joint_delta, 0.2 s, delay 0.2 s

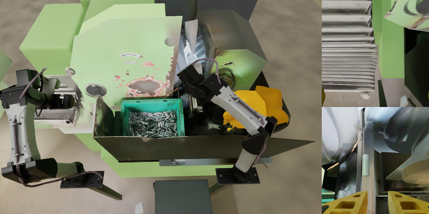R joints 46 101 113 -68 40 30, 363 -181 312, 75 -14 -64, -3 -98 18, 18. L joints 13 77 98 -84 6 11, 274 444 304, 48 0 -88, 1 -100 1, 94. Camera -186 -12 973, 54 0 -84, -2 -100 -1

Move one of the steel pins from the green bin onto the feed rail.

R507494511494503505499
